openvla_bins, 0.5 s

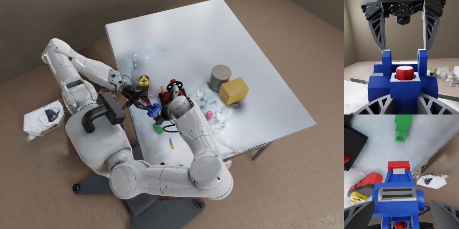R -60 -9 1105, -41 5 91, -65 68 -34, 59. L -123 -39 1174, 76 58 -30, -65 70 -31, 25. Camera 1199, 0 -51 -86

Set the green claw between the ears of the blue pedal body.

128 139 149 118 137 129 171 122 126 142 119 137 117 0
